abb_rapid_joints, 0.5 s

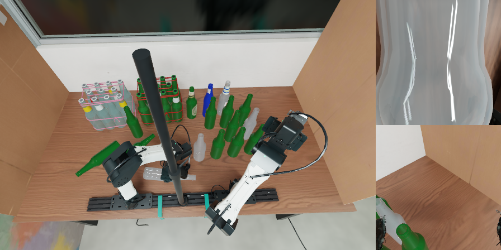R joints -45 43 73 -53 -2 0, 168 -410 405, 67 -64 -38, -69 -72 0, 91. L joints -56 96 54 -61 0 43, 120 78 46, -14 20 -97, -98 12 17, 63. Camera -200 -23 1008, 55 -1 -84, -4 -100 -1
T_ROB_R: MoveAbsJ [-44.5,43.1,72.7,-52.8,-2.1,0.4], vmax, fine, tool0;
T_ROB_R: g_MoveTo 91.3;
T_ROB_L: MoveAbsJ [-55.8,96.1,53.7,-61.4,0.4,42.8], vmax, fine, tool0;
T_ROB_L: g_MoveTo 63.4;

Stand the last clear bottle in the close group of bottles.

T_ROB_R: g_MoveTo 90.8;
T_ROB_L: MoveAbsJ [-52.8,88.5,61.3,-68.4,2.5,46.2], vmax, fine, tool0;
T_ROB_L: g_MoveTo 22.6;
